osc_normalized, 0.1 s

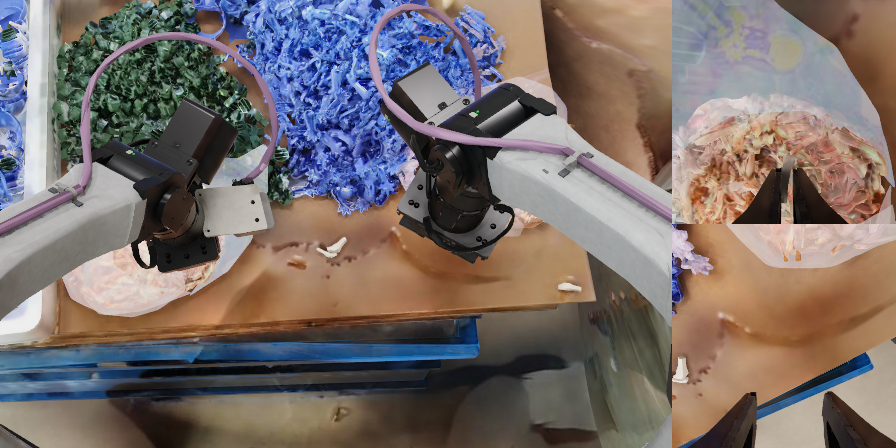R 273 -112 98, 1 2 -100, -50 -87 -2, 33. L 297 175 45, 21 3 -98, -94 -25 -21, 6. Camera -3 1 854, 36 0 -93, 1 -100 0

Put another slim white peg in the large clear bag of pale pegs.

[0.024, 0.093, 0.002, 0.001, -0.001, -0.059, 0.28, 0.004, 0.027, -0.033, 0.010, -0.004, -0.024, 1.00]
